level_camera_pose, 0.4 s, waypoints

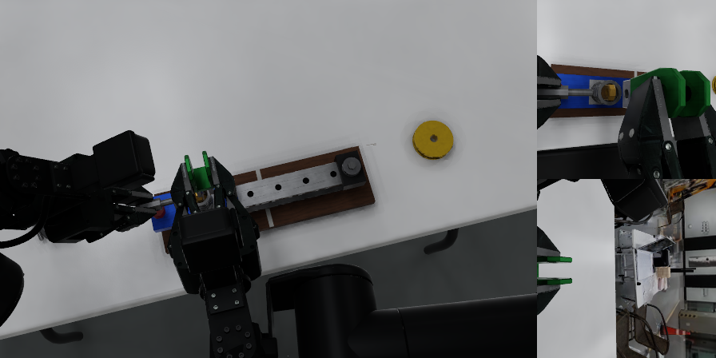R -73 622 181, -23 35 91, 97 2 24, 24. L -156 698 167, 48 87 13, 25 0 -97, 14. Camera 825, 0 96 28, 100 0 0
R482655295477535591597502524024 L461675292548587513525500403014

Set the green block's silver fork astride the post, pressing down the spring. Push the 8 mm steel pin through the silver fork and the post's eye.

R479660295475533591596499527000 L461675292548587513525500403000
